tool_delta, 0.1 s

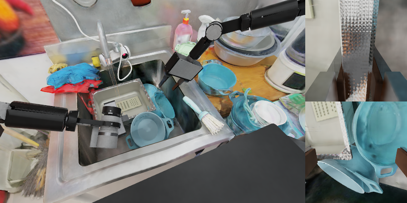R 76 508 486, -49 87 -8, 85 49 20, 74. L -169 635 350, -16 92 36, 38 39 -84, 14. Base. Head -22 53. Camera 772, 1 79 61, 100 -1 0

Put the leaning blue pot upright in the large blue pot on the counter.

R500500500500500500500 L500500500500500500486 B500500500
